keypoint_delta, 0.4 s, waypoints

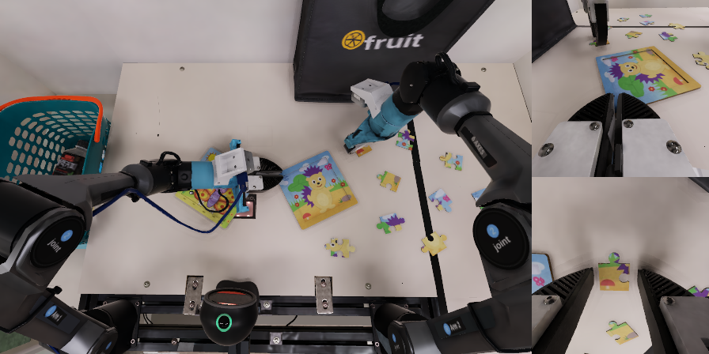R 236 568 252, -4 100 4, 88 2 47, 53. L 21 565 168, 91 39 12, 13 0 -99, 4. Camera 585, -1 96 28, 100 1 0

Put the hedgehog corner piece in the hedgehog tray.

R501503498503500500495501496 L495518498489520501490521492
